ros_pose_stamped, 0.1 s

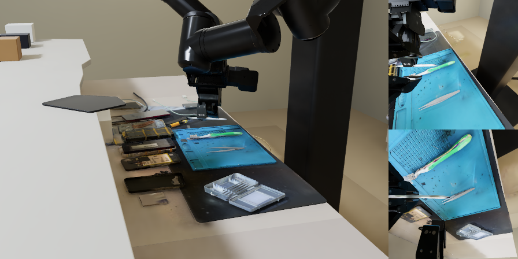R 234 -18 86, 33 57 -75, 37 65 66, 5. L 215 49 122, -33 -58 -74, 37 64 -67, 35. Camera 612 1185 468, -27 -91 -32, -96 28 0
right_pose: {position: {x: 0.2338, y: -0.0179, z: 0.0856}, orientation: {x: 0.242, y: 0.903, z: 0.343, w: 0.093}}
right_gripper: {position: 0.0051}
left_pose: {position: {x: 0.2151, y: 0.0491, z: 0.1220}, orientation: {x: -0.241, y: -0.902, z: 0.346, w: 0.092}}
left_gripper: {position: 0.0346}

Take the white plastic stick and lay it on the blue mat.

right_pose: {position: {x: 0.2338, y: -0.0158, z: 0.0866}, orientation: {x: 0.243, y: 0.902, z: 0.344, w: 0.094}}
right_gripper: {position: 0.0000}
left_pose: {position: {x: 0.2148, y: 0.0491, z: 0.1219}, orientation: {x: -0.241, y: -0.902, z: 0.345, w: 0.092}}
left_gripper: {position: 0.0352}
